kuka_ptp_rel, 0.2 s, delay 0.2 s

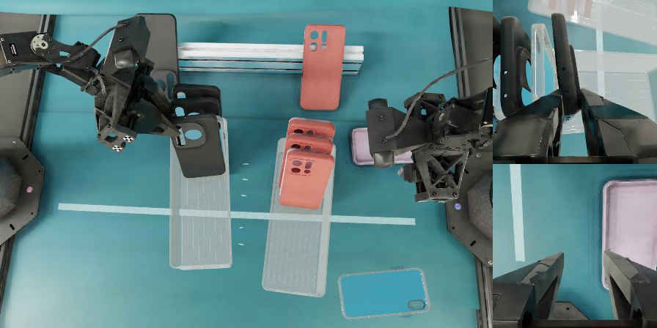R joints -15 -32 51 3 61 -20, 50 -257 128, 1 19 -98, 100 5 2, 30. L joints 32 -14 44 -63 41 66, 83 105 163, -23 -74 -64, -94 0 34, 10. Camera -158 -31 790, 28 3 -96, 4 -100 -2

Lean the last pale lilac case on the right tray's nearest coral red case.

R: PTP_REL {A1 -1.89, A2 2.18, A3 0.46, A4 -0.77, A5 -0.69, A6 -1.45}
R: GRIP(28.8)
L: GRIP(0.0)
